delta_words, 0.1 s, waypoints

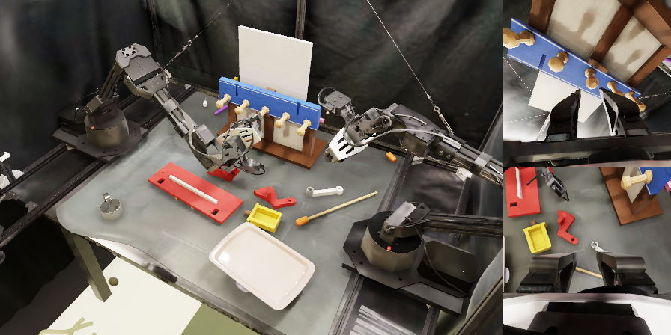R 197 641 745, -39 82 43, 72 -2 70, 24. L 9 685 968, 47 -1 88, -72 57 39, 32. Camera 855, 0 68 74, 100 0 0

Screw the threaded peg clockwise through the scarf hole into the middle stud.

R right 0 tipaway 0 open 1 L left 24 up 52 near 28 tipnear 11 ccw 2 tipright 19 open 1
